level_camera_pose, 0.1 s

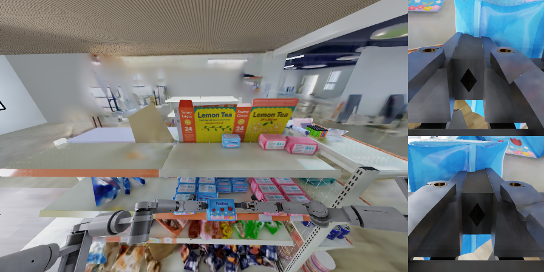R 164 621 401, -84 43 32, 53 69 49, 0. L 4 616 394, 63 66 42, 78 -52 -35, 0. Base. Camera 769, -1 44 90, 100 1 0
R541655350416543532553569549000 L501654349563566542578448465000 B500500500

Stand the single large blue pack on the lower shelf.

R541658351416540537555563555000 L501657349559564550581455462000
